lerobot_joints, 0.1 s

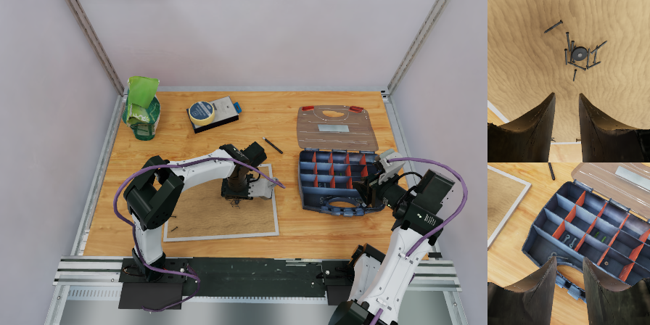R joints -36 37 42 -50 -57 -41, 208 -292 221, 79 46 -40, 51 -86 1, 29. L joints -47 110 75 -53 0 50, 244 84 48, 2 -4 -100, -99 11 -2, 22. Camera -155 14 969, 49 2 -87, 1 -100 -2
{"right_j1.pos": -35.6, "right_j2.pos": 37.3, "right_j3.pos": 42.1, "right_j4.pos": -50.2, "right_j5.pos": -56.8, "right_j6.pos": -41.0, "right_grip.pos": 33, "left_j1.pos": -46.9, "left_j2.pos": 109.5, "left_j3.pos": 74.6, "left_j4.pos": -53.0, "left_j5.pos": 0.3, "left_j6.pos": 49.7, "left_grip.pos": 25}

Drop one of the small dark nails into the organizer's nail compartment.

{"right_j1.pos": -35.7, "right_j2.pos": 37.7, "right_j3.pos": 43.0, "right_j4.pos": -50.9, "right_j5.pos": -57.3, "right_j6.pos": -40.9, "right_grip.pos": 34, "left_j1.pos": -46.8, "left_j2.pos": 109.6, "left_j3.pos": 74.1, "left_j4.pos": -53.5, "left_j5.pos": 0.7, "left_j6.pos": 50.1, "left_grip.pos": 25}
